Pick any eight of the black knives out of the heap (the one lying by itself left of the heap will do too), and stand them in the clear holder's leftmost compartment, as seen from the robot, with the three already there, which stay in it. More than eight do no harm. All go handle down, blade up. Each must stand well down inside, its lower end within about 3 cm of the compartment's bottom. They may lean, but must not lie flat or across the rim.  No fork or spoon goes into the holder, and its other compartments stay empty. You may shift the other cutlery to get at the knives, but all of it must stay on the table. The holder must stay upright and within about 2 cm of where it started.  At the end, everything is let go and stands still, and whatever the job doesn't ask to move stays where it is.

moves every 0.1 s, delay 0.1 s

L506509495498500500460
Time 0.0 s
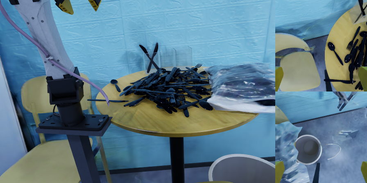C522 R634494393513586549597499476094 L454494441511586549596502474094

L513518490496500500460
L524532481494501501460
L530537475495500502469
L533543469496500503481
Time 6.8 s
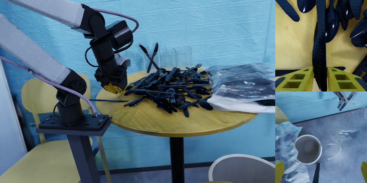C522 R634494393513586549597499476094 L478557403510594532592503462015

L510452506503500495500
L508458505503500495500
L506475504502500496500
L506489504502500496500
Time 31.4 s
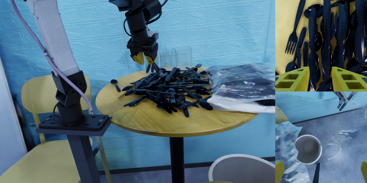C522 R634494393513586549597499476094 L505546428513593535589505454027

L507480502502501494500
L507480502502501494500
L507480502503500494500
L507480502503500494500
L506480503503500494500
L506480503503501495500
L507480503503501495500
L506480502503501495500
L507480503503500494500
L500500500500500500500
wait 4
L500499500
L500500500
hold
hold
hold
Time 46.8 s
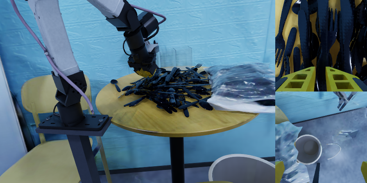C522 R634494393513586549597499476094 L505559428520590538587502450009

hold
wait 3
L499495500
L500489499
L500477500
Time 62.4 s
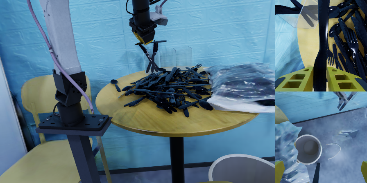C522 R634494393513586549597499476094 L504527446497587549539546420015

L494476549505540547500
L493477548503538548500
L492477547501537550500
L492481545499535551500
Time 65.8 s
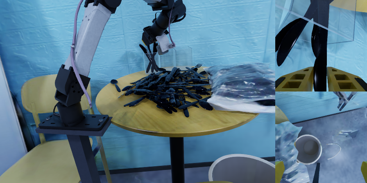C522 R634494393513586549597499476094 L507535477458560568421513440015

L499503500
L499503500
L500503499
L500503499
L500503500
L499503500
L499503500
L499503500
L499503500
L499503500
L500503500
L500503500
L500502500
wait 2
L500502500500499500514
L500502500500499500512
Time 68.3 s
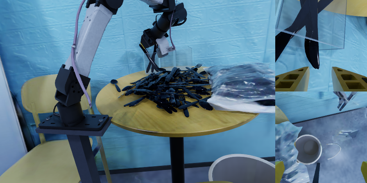C522 R634494393513586549597499476094 L506537474455562564424511436027

L493490465506472458500
L491492460506467453500
L492495457506464451500
L492498456504462451500
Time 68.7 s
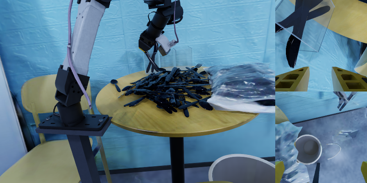C522 R634494393513586549597499476094 L501538462462574555454537419027

L495498456504460451500
L496497456503459451500
L497496456502458451500
L497496456500457451500
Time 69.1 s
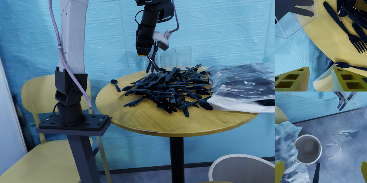C522 R634494393513586549597499476094 L498541448477585547507549413027

L498495456498457452500
L500496457497457453500
L501496461495460456500
L501497464494463460500
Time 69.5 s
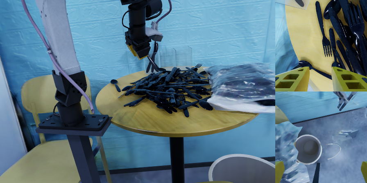C522 R634494393513586549597499476094 L496542433499591541564532430027

L503498470493469465500
L503498475493474470500
L504499482495481477500
L503500487496487483500
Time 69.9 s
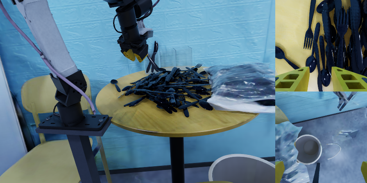C522 R634494393513586549597499476094 L496543427511592538584512447027

L503499492497492488500
L503496495498496491500
L503494497499498493500
L503493498500499494500
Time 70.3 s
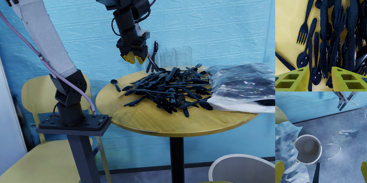C522 R634494393513586549597499476094 L497544425513592536588506453027

L502493499501500494500
L502493499501500495500
L502493498501501495500
L502493498501501495500
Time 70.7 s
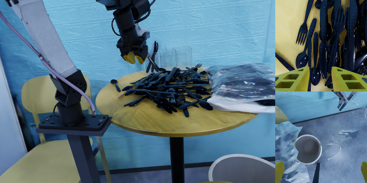C522 R634494393513586549597499476094 L497544425514592537588505454027

L502493498501501495500
L502493498501501495500
L502493499500501495500
L502493499500501495500
L501495499500500496500
L501495500500500497500
L500495500501500497500
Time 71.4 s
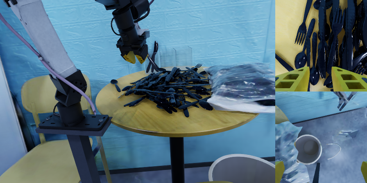C522 R634494393513586549597499476094 L497543425516592537588503453027

L501495500501500497500
L500495500501500497500
L500496500500500497500
L500496500
L501496500
L500496500
L500496500
L500496500
L500507498501500497500
L499519496502500497500
L495532491502499499500
L492539488502499500500
L494534490
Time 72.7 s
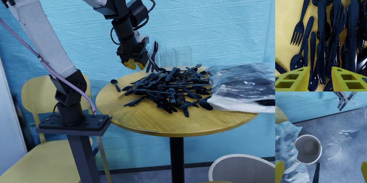C522 R634494393513586549597499476094 L496555423518590539589502454027

L495527494
L498519499
L498518499
L498516498
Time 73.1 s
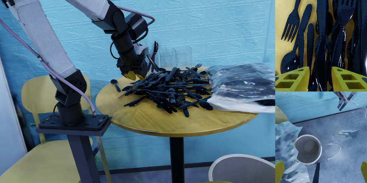C522 R634494393513586549597499476094 L496560422519589540589501455027

L498514498
L498509499
L499506499
L499504499
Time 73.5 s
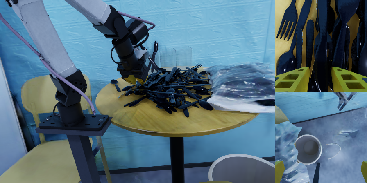C522 R634494393513586549597499476094 L495563422519590540589502455027

L499504499
L499503499
L499504499
L499504499
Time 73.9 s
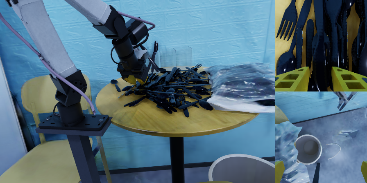C522 R634494393513586549597499476094 L495563422519590540589502455027

L499503499
L499503499
L499503499
L499503499
L499503499
L499503499
L500502500
hold
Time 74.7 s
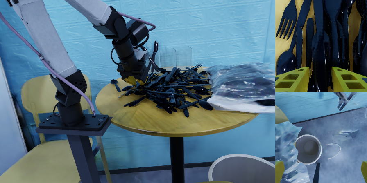C522 R634494393513586549597499476094 L495563422518590540589503455027

hold
hold
hold
L501500500500500500495
L500500500500500500495
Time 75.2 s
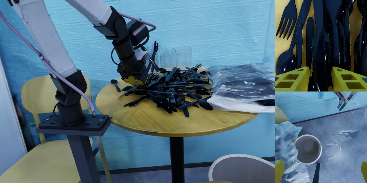C522 R634494393513586549597499476094 L495564422517590540589503455025

L500500500501500500494
L500499501501500500494
L500500500500500500494
L499499500500500500494
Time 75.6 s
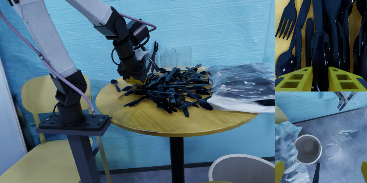C522 R634494393513586549597499476094 L495564422517590541589503455016

L500499500500500500494
L500500500500500500495
L500500500500500500495
L500500500500500500507
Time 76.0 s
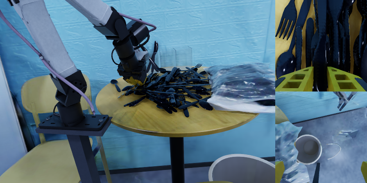C522 R634494393513586549597499476094 L495564422517590541589503455015

L500494500
L500489500
L500476500
L502463502
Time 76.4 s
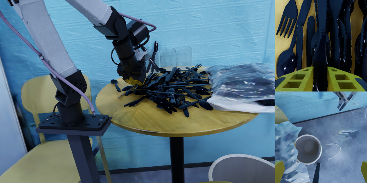C522 R634494393513586549597499476094 L493563421514591538589505455015

L508451506503500496500
L512443510505500494500
L511447509505500494500
L509453508504500495500
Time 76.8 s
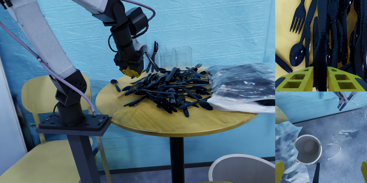C522 R634494393513586549597499476094 L493551421513592538589506455015

L507470506504500495500
L507485506504500495500
L505490504503500496500
L503491503502500497500
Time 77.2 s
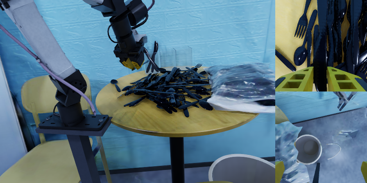C522 R634494393513586549597499476094 L495547422515591539589505455015

L502492501
L502492502
L502492502
L502492501
L502492501
L502492502
L502492502
L502492501
L502492502
L502492502
L502492501
L501484507502505503500
L501476512503509508500
L504466527506520518500
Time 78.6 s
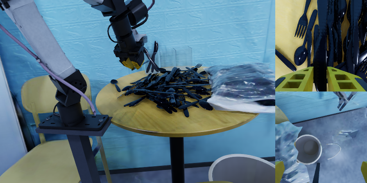C522 R634494393513586549597499476094 L494546421512592537588508452015

L506460539509529526500
L506459549510536532500
L504458553510540535500
L504456556510542537500
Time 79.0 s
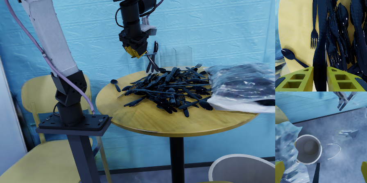C522 R634494393513586549597499476094 L497536433498591541563533430015

L503455556509543538500
L501454556507542539500
L500454555506542541500
L499454554504541543500
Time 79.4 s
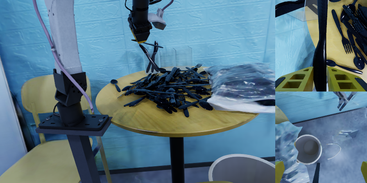C522 R634494393513586549597499476094 L499524450484585551513553416015

L498455552503540545500
L497458551500538546500
L495461549499536548500
L494470544497532546500
